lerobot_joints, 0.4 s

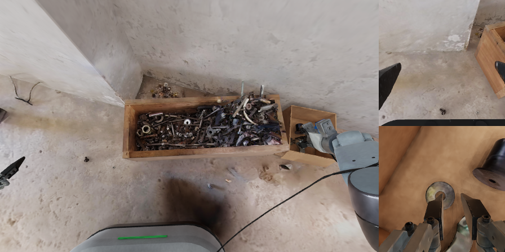R joints -21 40 -89 16 86 1 -40, 371 -679 31, 26 1 -97, 37 -93 8, 22. L joints 116 -75 -72 -137 -20 32 38, 308 324 398, 80 -22 -56, -27 -96 0, 101. Camera 227 -158 868, 27 -1 -96, -5 -100 0
{"right_j1.pos": -21.4, "right_j2.pos": 40.5, "right_j3.pos": -89.0, "right_j4.pos": 16.3, "right_j5.pos": 86.3, "right_j6.pos": 1.1, "right_j7.pos": -39.6, "right_grip.pos": 22, "left_j1.pos": 115.7, "left_j2.pos": -75.3, "left_j3.pos": -71.8, "left_j4.pos": -136.6, "left_j5.pos": -20.2, "left_j6.pos": 32.2, "left_j7.pos": 37.6, "left_grip.pos": 100}

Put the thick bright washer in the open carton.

{"right_j1.pos": -21.4, "right_j2.pos": 40.5, "right_j3.pos": -89.0, "right_j4.pos": 16.0, "right_j5.pos": 86.2, "right_j6.pos": 1.1, "right_j7.pos": -39.7, "right_grip.pos": 21, "left_j1.pos": 115.7, "left_j2.pos": -75.3, "left_j3.pos": -71.8, "left_j4.pos": -136.6, "left_j5.pos": -20.2, "left_j6.pos": 32.2, "left_j7.pos": 37.6, "left_grip.pos": 100}
